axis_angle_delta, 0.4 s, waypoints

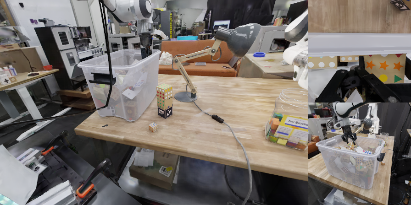R 709 78 221, -19 -13 -97, -92 -34 22, 61. Camera 69 -414 425, 71 51 -49, 56 -83 -5

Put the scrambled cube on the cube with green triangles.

position: -3.7 1.6 12.5; rotation: -0.23 -0.59 -0.78 9.3; gripper: 2.1
